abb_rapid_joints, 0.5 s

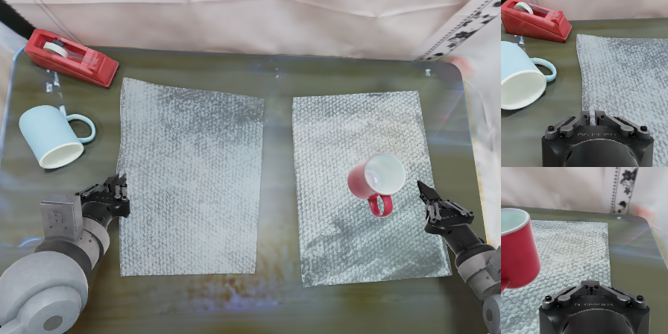R joints -95 62 45 98 19 -18 -22, 433 -400 10, 82 14 -55, 17 -98 1, 0. L joints 59 -31 21 -116 -81 18 -49, 437 219 21, 64 -5 -77, -7 -100 1, 9. Camera 308 24 699, 22 -8 -97, 0 -100 9
T_ROB_R: MoveAbsJ [-94.6,61.8,45.3,98.2,19.3,-18.0,-21.7], vmax, fine, tool0;
T_ROB_R: g_MoveTo 0.0;
T_ROB_L: MoveAbsJ [59.5,-30.9,20.6,-116.4,-80.9,18.2,-49.3], vmax, fine, tool0;
T_ROB_L: g_MoveTo 9.3;

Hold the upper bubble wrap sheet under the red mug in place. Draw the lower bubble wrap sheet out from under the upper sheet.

T_ROB_R: MoveAbsJ [-95.1,61.7,45.1,98.0,19.2,-19.0,-21.7], vmax, fine, tool0;
T_ROB_L: MoveAbsJ [59.2,-29.1,20.9,-116.3,-80.3,19.3,-46.0], vmax, fine, tool0;
T_ROB_L: g_MoveTo 0.0;
